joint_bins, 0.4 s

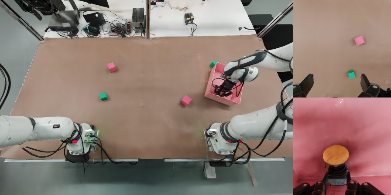R joints -6 12 -8 -150 10 133 3, 287 -582 29, -43 20 -88, -43 -90 0, 32. L joints 2 -9 -7 -90 0 85 -8, 503 491 555, 6 2 -100, 7 -100 -1, 85. Camera -52 20 935, 35 1 -94, 0 -100 -1

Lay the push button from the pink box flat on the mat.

128 117 126 131 124 115 132 1 128 128 128 128 128 128 128 254
